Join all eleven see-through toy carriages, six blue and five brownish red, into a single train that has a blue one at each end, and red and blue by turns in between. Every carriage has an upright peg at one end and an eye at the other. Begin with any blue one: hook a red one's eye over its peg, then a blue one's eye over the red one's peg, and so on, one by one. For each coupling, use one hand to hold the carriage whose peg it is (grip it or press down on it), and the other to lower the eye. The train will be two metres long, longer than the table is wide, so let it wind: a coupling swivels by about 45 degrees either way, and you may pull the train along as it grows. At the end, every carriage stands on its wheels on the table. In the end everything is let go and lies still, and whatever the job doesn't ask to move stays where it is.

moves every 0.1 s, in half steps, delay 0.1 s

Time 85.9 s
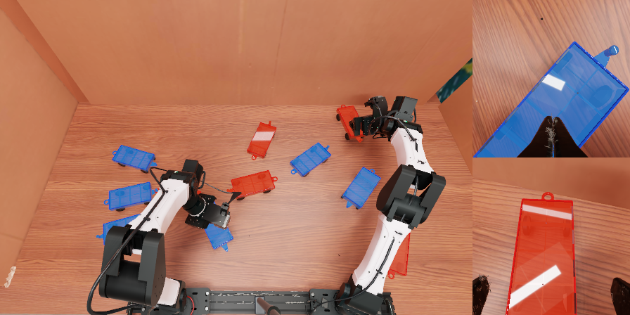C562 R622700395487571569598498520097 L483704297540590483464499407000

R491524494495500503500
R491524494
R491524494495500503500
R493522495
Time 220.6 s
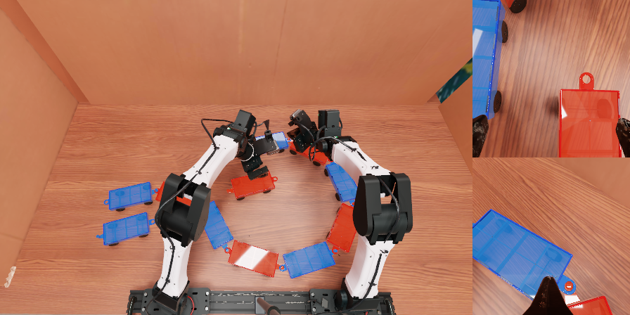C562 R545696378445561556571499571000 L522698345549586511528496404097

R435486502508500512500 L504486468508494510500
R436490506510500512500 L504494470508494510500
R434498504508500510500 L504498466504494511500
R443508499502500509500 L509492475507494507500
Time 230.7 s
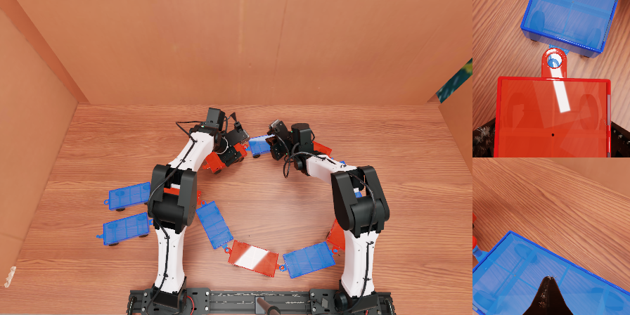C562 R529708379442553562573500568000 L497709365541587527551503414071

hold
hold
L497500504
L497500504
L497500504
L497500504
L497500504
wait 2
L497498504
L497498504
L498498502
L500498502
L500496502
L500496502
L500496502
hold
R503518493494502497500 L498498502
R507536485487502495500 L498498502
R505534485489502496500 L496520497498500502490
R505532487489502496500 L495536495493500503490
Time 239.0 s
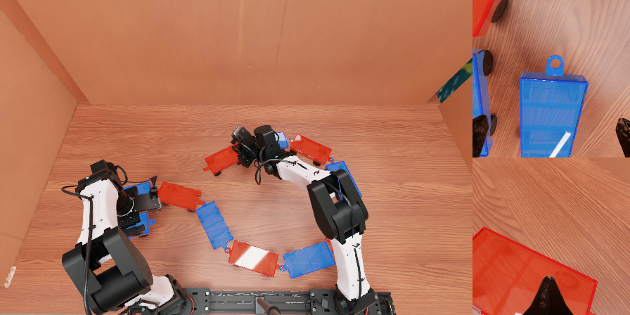C562 R496704367430554547555500583000 L419699297501600496535495406097

R502494500 L475492481500510510500
R502492502 L483500495505510507500
R502492500 L491506502507508503500
R502492502 L495510503506508501500
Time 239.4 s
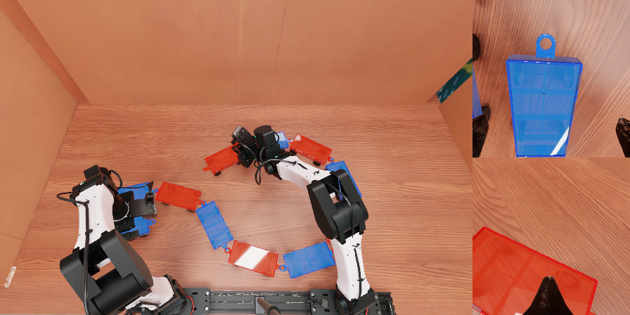C562 R496704367430554547555500583000 L416700294499600495532496405097

R502492500 L499510506506506499500
R502492502 L500512508509506498500
R502492502 L502514509507506495500
R502492502 L505512507507506493500
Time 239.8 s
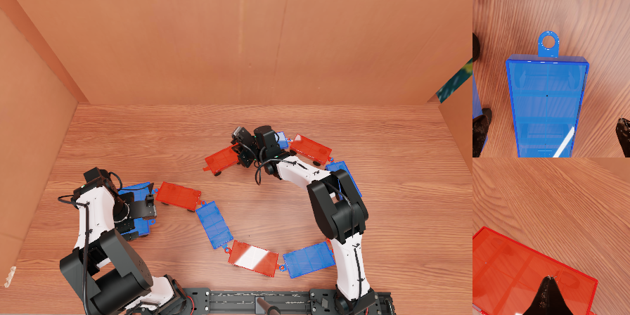C562 R496704367430555546555500583000 L415703295498600497530498405097

R502492502 L505508507505506495500
R502492502 L505506505505504495500
R502492502 L505504505
R502492502 L505504505
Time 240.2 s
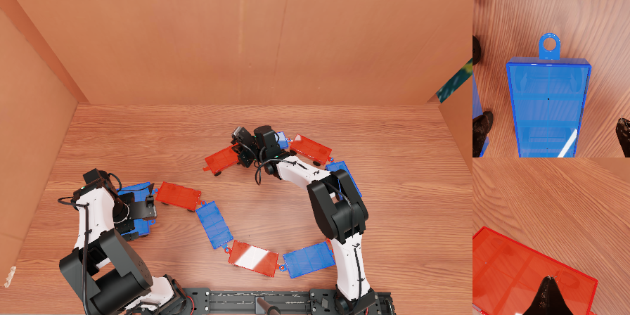C562 R496704367430555546555500583000 L415703295499600498529499404097

R502492500 L505504505
R500492500 L503504505
R498492500 L503502505
R498492500 L503502507
R500492500 L503502507
R500492500 L503502507
R500492500 L503502507
R498492500 L503502507
R498492500 L503502505
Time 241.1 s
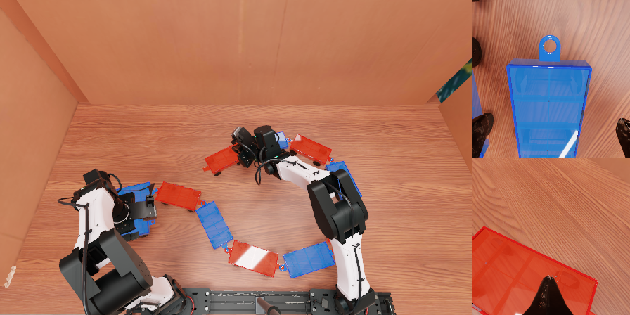C562 R496704367430554547555500583000 L416703295500600499529499404097

R498492500
R500494500
R500492500
R500492500
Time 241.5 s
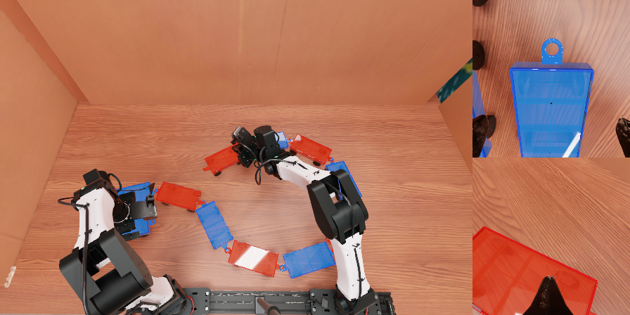C562 R496704367430554547555500583000 L416704296501600500528500404097

R498494500
R498498500 L498520500
R498500500 L498534500
R498504498 L501540496
R500508498 L501534494
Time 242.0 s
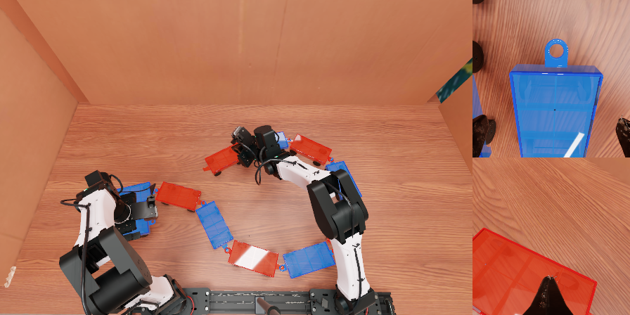C562 R496704368430554547555499583000 L416707296500600501528501404097

R500510498 L500528498
R501512496 L500522498
R499514496 L500520498
R501516496 L500518498
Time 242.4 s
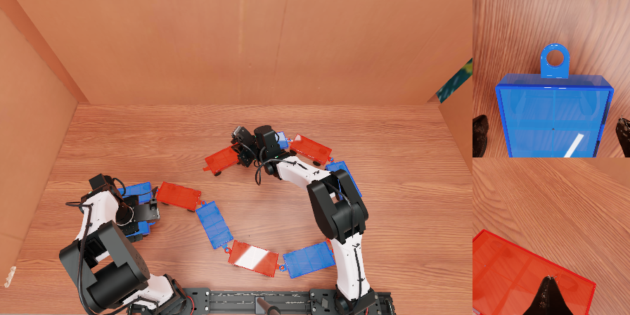C562 R496703368430553547555499583000 L416712296501600501528501404097

R501516496 L500518498
R501518496 L500518498
R501518496 L500512498
R501518496 L500506498
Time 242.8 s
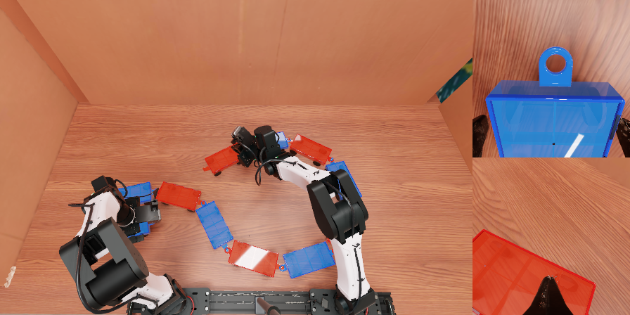C562 R496703368430553548555499583000 L416715296501600501528500404097

R501518496
R501518496
R501518496
R501518496
R499516496
R501516496
R501514496
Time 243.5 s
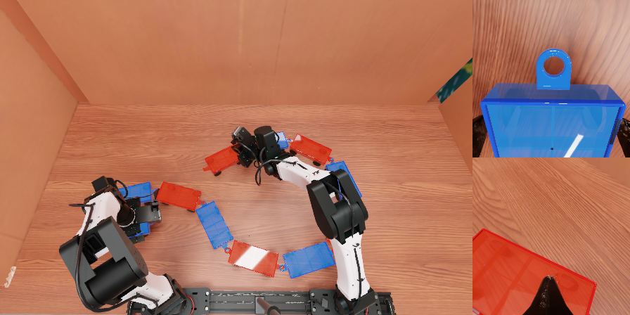C562 R496704368430553547555499583000 L416715296501600500528500404097

R500510498
R498508498
R498508498
R500508498
R500508500
R500508498
R500508498
R500508498
R500508500
R498508498
R498506500
R500506500
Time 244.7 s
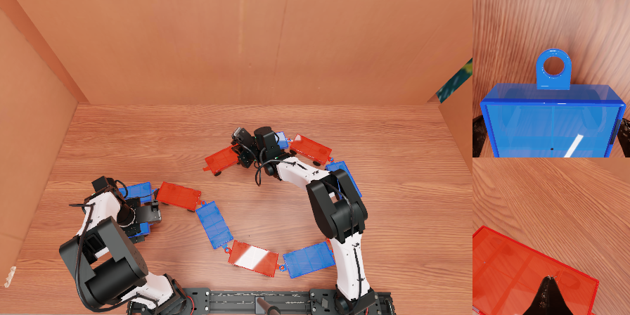C562 R496705367430554547555499583000 L416715296501600500528500404097

R500506500
R500504500
R500504500
R498504500
R498504500
R500504500
R500504500
R500504500
R500504500
R500504500 L500500500500500502461
R498504500 L500500500500500502462
L500500500498500502482
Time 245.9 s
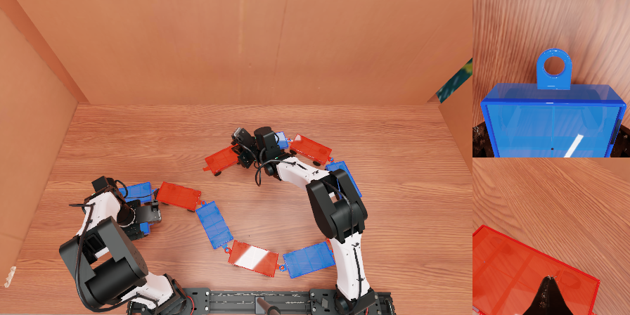C562 R496705367430554547555500583000 L416715296501600500528500404070

L500500500498500500490
L500500500500500500490
L500500500500500500490
L500470500
R500500500 L500440498
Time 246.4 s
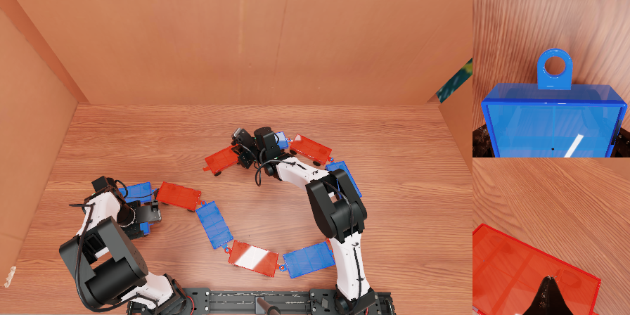C562 R496706367430554547555500583000 L416715296502600500528499404070

R500502502 L495412507
L486394520509500508490
L486388522512500510490
L489392516511500508490
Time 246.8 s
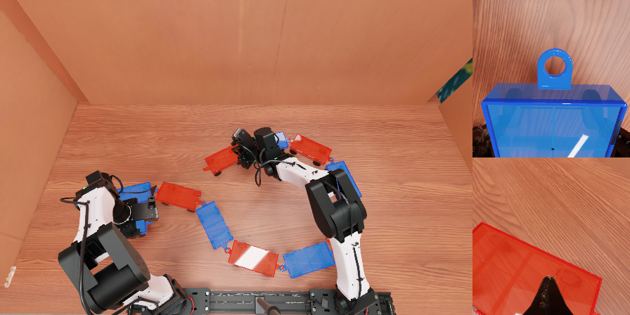C562 R496706367430554546555500583000 L417705295504600496528495404070

R500496502 L510418534509506508490
L528442558511514508490
L539462562507516507490
L547474566505514505490
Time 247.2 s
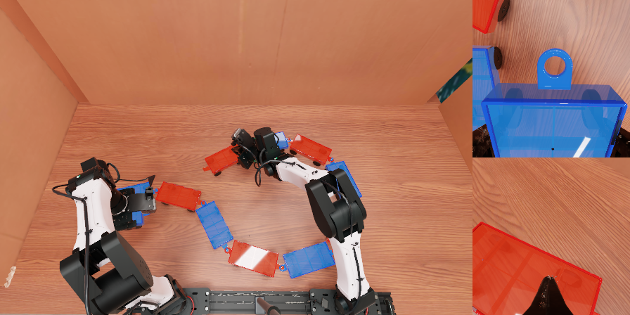C562 R496706367430554546555500583000 L420693301501600500521499402070

L548484568503514505490
L552490569501514504490
L554490571501514504490
L554488571501514504490
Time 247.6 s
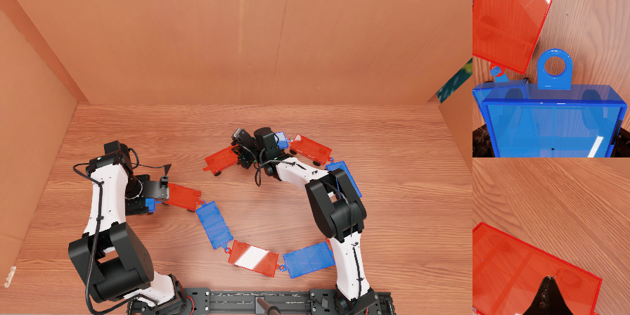C562 R496706367430554546555500583000 L429693312500600500510500401070

R500498500 L554488571501514504490
L554488571503514505490
L554488571503514505490
R500500500 L554488569503516505490
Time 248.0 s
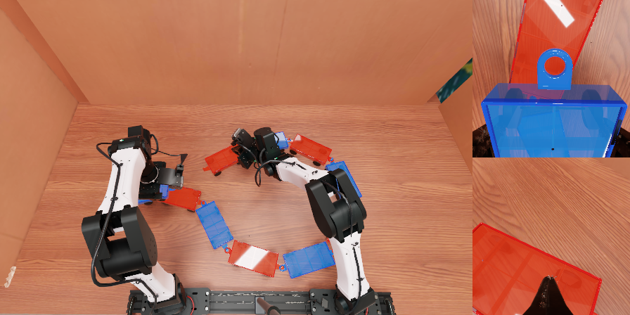C562 R496706367430554547555500583000 L438693324499600500500500400070

L554488569503516505490
L556488570503516505490
R500502500 L556488570503516505490
L558490572503516505490
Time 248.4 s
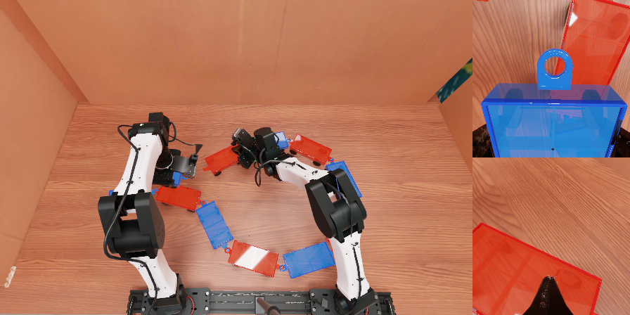C562 R496706367430554547555500583000 L447692336498600500489500401070

L558490572503518505490
R500504498 L556490570503518505490
R500504498 L543516553504514503490
R500506498 L528536534504508503490
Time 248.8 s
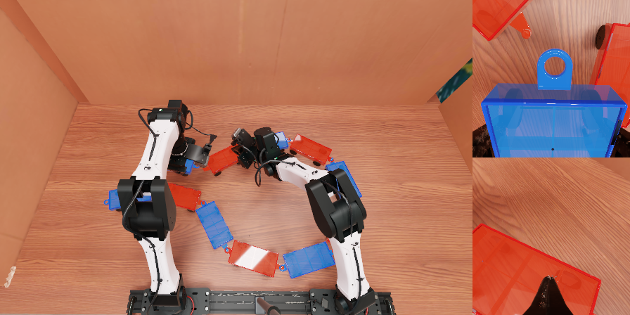C562 R496706367430553547555499583000 L455693346497600501480500402070

R500506498 L517546517502506502490
R502508498 L511540506
R502508498 L510540500496506499490
R500508498 L510536500496506497490
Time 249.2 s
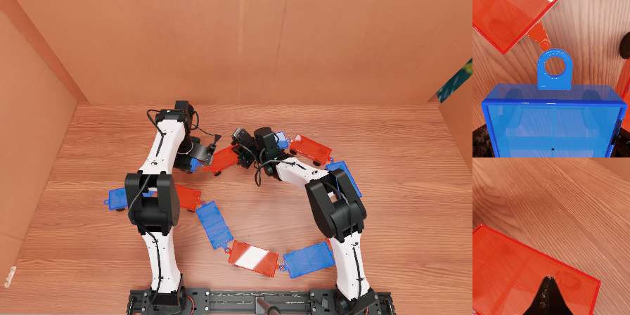C562 R496706367430553547555499583000 L456699350497600503479503402070

R500508498 L510534500496506497490
R500508498 L511530498496506497490
R502508498 L513526498497506495490
R502508498 L513524498497506493490
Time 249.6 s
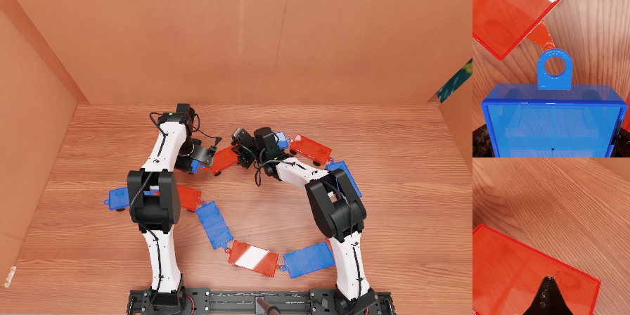C562 R496706367430553547555499583000 L457703351497600504477503403070

R500508498 L513524498497506493490
R500508498 L515526497495506493490
R502508498 L513522494495506493490
R502508498 L513516494497504493490
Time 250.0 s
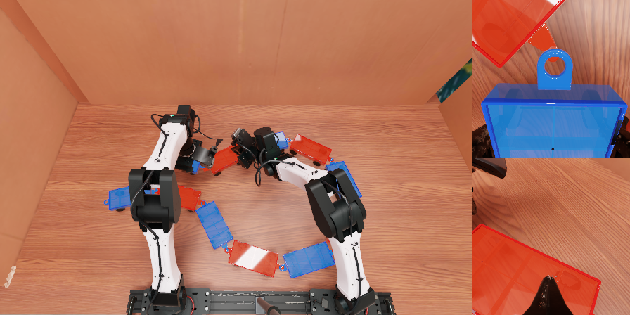C562 R496706367430553547555499583000 L457706351498600504476503403070

R500506498 L511510494497504495490
R500508498 L511506494497504495490
R500508498 L509504494
R502508498 L509504494
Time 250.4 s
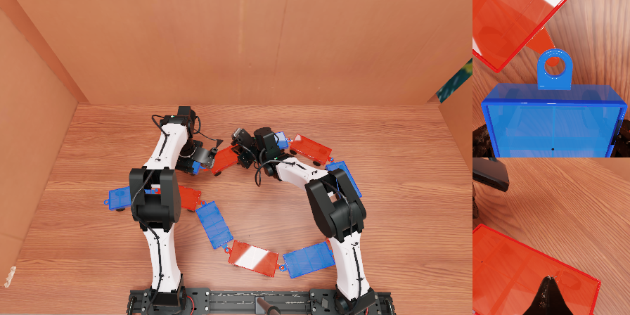C562 R496706367430553547555499583000 L457707351499600504475503403070

R502506498 L509506494
R500506498 L509504494
R500506498 L509506494
R500506498 L509506494
R502506498 L509506494
R502506498 L509504494
R500506498 L509506494
R500506498 L509504494
R500508498 L507510497
R502508500 L504514501498500498490
R502510500 L501518504
R500508500 L499518506
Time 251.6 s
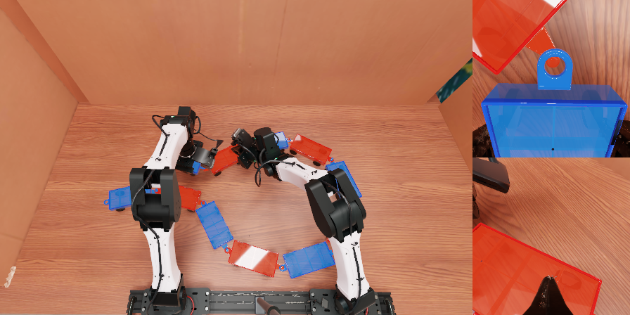C562 R496707367430554547555500583000 L458707352499600504474503403070

R500506500 L497516506498498500490
R500504500 L497510506
L499502506
L499498506
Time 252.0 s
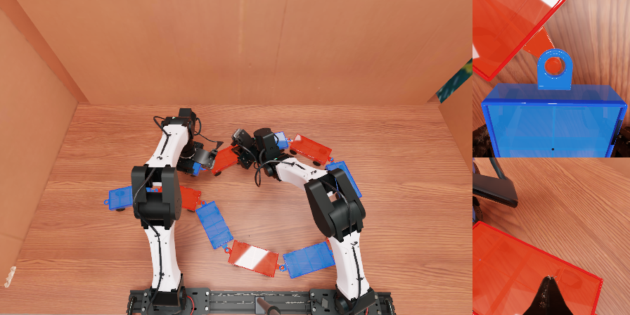C562 R496707367430554547555500583000 L457710352499600502475502403070

L499496506
L499496506
L499498506
L499498506
L499498506
L499498506
L499498506
L499498506
L499498506
L499498506
L499496506
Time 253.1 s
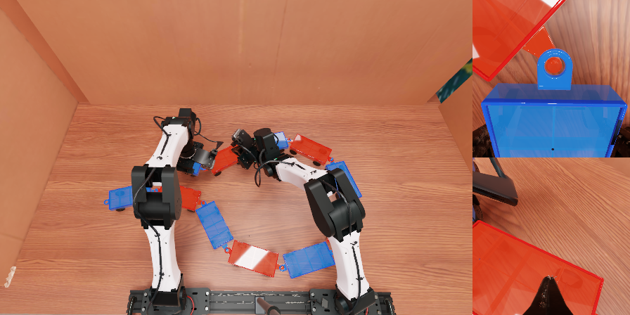C562 R496707367430554547555500583000 L457710352499600502475501403070

L501496506
L501494504
L501496504
L501496504
L499498504
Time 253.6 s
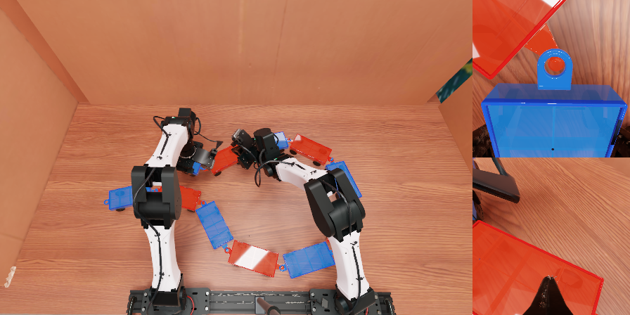C562 R496707367430554547555500583000 L457710352499600502475502403070

L498500502
hold
hold
hold
hold
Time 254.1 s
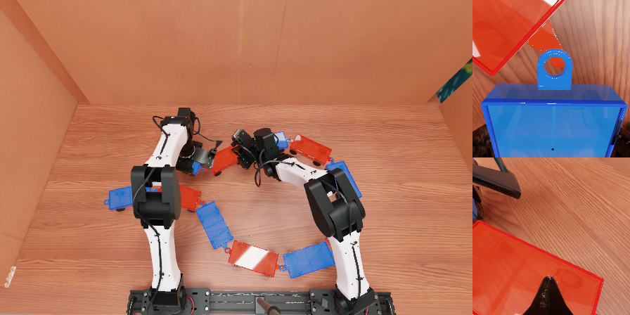C562 R496708367430554546555500583000 L457710353499600503475503403070

R505520495494502497500 L500500498
R509540485489502494500 L501500496
R509536487491502494500 L500520490492500500490
R509534487491502494500 L499538484488500500490
R510534490491502494500 L499548482485500501490
R510534490491504494500 L500534490490500500490
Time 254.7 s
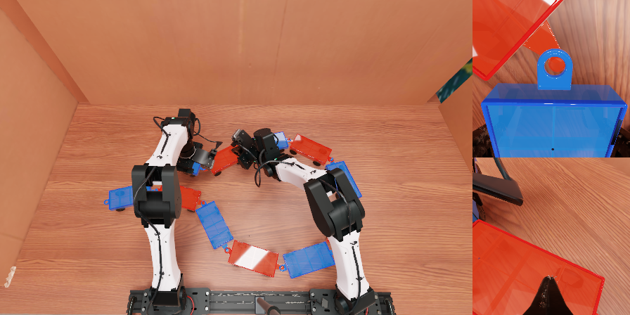C562 R496708367430554546555500584000 L457712352499600501475500403070

R510532490491504494500 L502520498496500499490
R510534490491504494500 L502504500
R512534490491504494500 L502500502500500500490
R512534490491504494500
R512534490491504494500
R510526492493504497500
R507520493494502497500
R505514495496502497500
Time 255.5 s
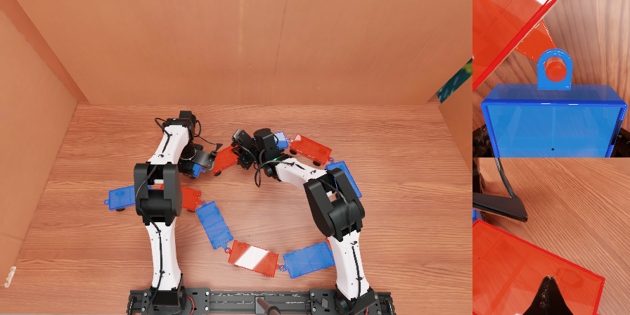C562 R496708367430554546555500584000 L457715352499600499475499403070

R505510497498502500500
R502504498
R502500500500502500500
hold
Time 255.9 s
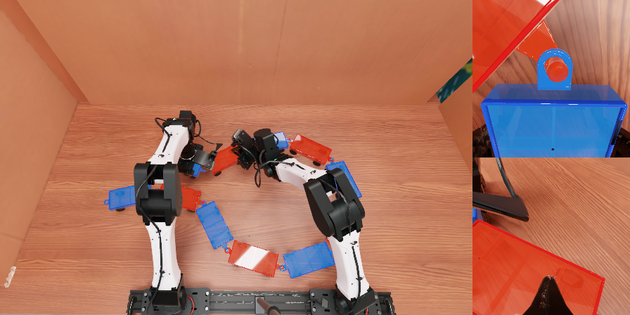C562 R496708367429554546555500584000 L457715352499600499475499403070

hold
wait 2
R507518495494502497540 L502500498500500500528
R510536488489502494540 L500500498500500500528
R509534487489502494540 L500500498500500500517
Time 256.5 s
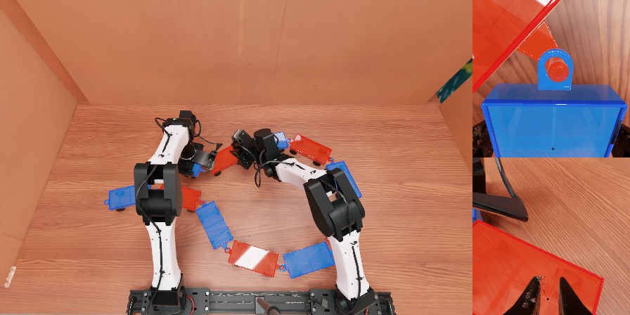C562 R496708368430553547555500583028 L457715352499600499475499403088

R509534487491502494540
R504506491495500495540 L501480504502500500500
R498482489496498497530 L500460508504500501500
R495456493500498498515 L501442516508500500500
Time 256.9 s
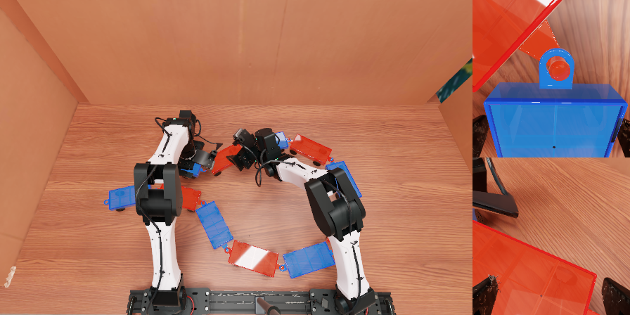C562 R497708368430554548557501582088 L457714353499600499475499403097

R492428499506496501505 L501434516510500500500
R489382502508496501500 L500404508508500500500
R487338506512496502500 L502372500
R483338513519496508500 L501396506508500500500
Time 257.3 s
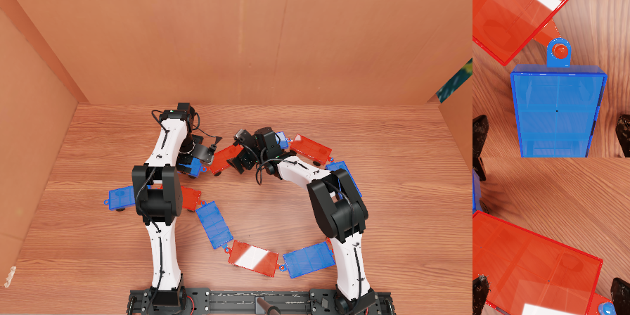C562 R499708365433561542558507581097 L456704353499600498475498403097

R479350523526496511500 L502436513510500500500
R501358486523496508500 L500442465
R524360450515496505500 L501426421500500500500
R540340426515496505500 L498400392498500500500
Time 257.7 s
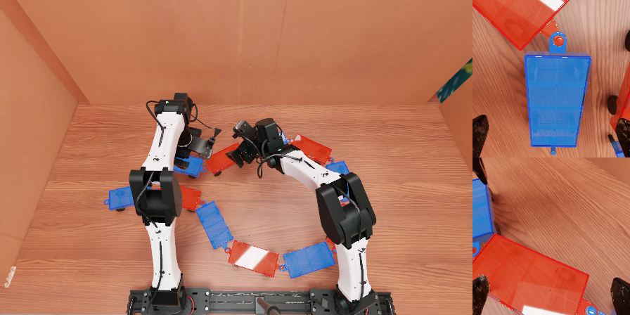C562 R499695365432559544558505582097 L456695352499600499475499403097

R528360450519496508500 L500408425
R529370446517496507500 L500414427506500499500
R539390432509496504500 L501422411
R553380416507496503500 L500410392
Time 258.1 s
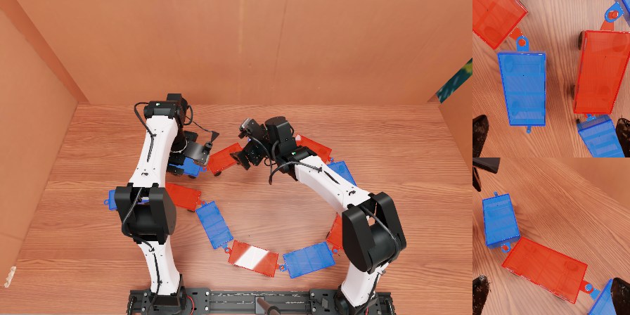C562 R504679355432557546557503582097 L456682339499600498475498403097

R546368431513494507500 L502424427
R535378446515494507500 L502452460508500500500
R525408456511494506500 L502486480
R518434461507494503500 L501500482
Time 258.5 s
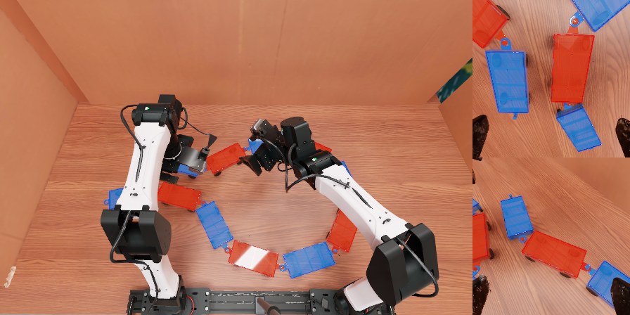C562 R511665345432557547558502582097 L456671329499600501475500403097

R517442467507494503500 L503498484
R514442470509494504500 L503496484
R511448476511494506500 L503496484
R505460485509494506500 L502500488
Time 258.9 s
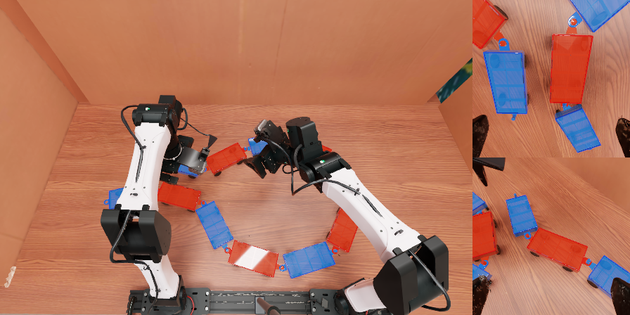C562 R514661341432557546557502582097 L456671329499600500475500403097

R501470492507496503500 L501504492
R498474498507496503500 L503508494
R498480502507496503500 L503510496
R495484503507496503500 L502514500
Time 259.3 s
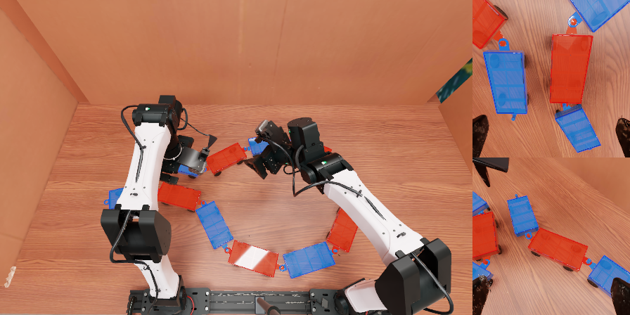C562 R514661341432557546557502582097 L456671329499600500475500403097

R495488503506496503500 L502516500
R498492500504496503500 L503514496
R498492500 L503512494
R498488498504496503500 L501510492
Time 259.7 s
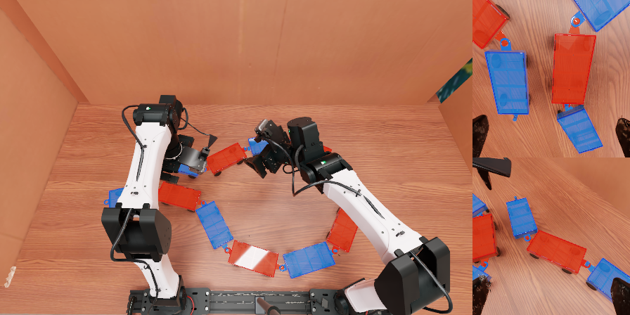C562 R513661341431556547557502582097 L456672330499600500475500403097

R498486498504496503500 L503510493
R498486498504496503500 L503510493
R498486498504496503500 L501510492
R498486498504496503500 L501510492
R498486498504496501500 L503510493
R498486498 L501510492
R498488500 L501510492
R498486500 L501510492
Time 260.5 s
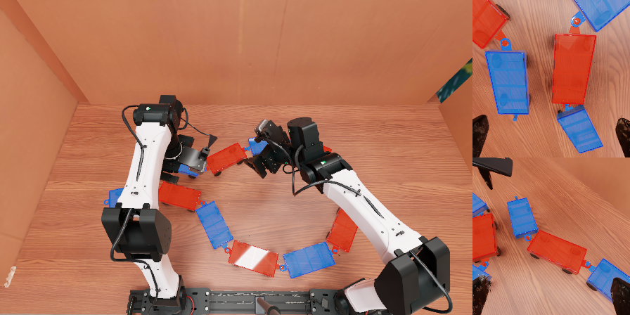C562 R513661341431556546557502582097 L456672330499600501475500403097

R498486500 L503510493
R498486500 L503510493
R498486500 L503506494
R498486500 L501504494
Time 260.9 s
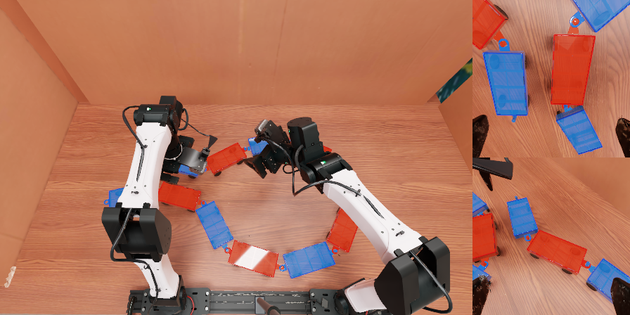C562 R513661341431556546556501583097 L456673330499600500475500403097

R500486500 L501504494
R500486500 L503504494
R500488500 L503504494
R500488500 L503504494
